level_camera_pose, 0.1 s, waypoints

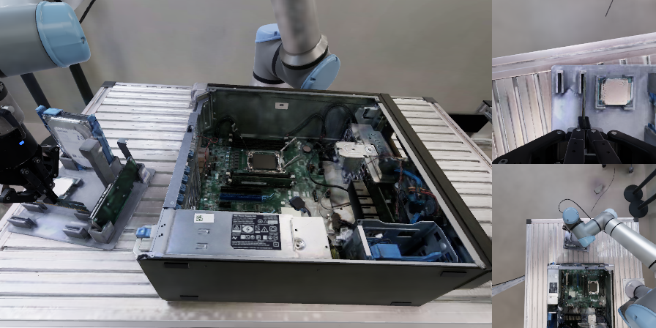R -348 411 285, 0 100 0, 16 0 99, 2. Camera 476, 4 72 69, 100 -6 0
R413603321500600500516500599002

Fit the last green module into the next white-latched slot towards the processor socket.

R415585320500600500516499599000
